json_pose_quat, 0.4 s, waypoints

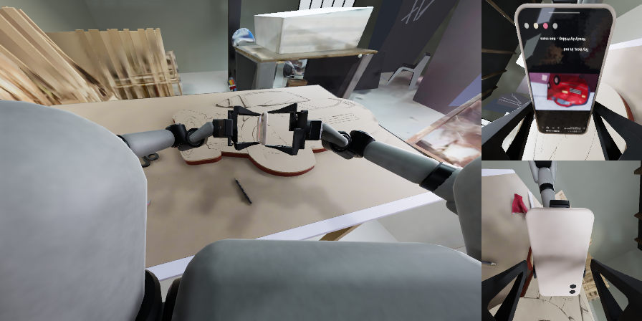R 432 -17 192, 2 100 -1, 56 0 83, 89. L 460 13 173, 0 -100 0, -58 0 -82, 79. Base. Camera 67 61 442, 69 1 -72, 2 -100 1
{"right": {"position": [0.432, -0.017, 0.192], "rotation": [0.201, -0.217, -0.677, -0.674], "gripper": 0.089}, "left": {"position": [0.460, 0.013, 0.173], "rotation": [0.214, 0.214, -0.675, 0.673], "gripper": 0.079}, "base": [0.000, 0.000, 0.000]}

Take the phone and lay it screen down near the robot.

{"right": {"position": [0.432, -0.001, 0.190], "rotation": [0.201, -0.218, -0.676, -0.674], "gripper": 0.090}, "left": {"gripper": 0.038}}
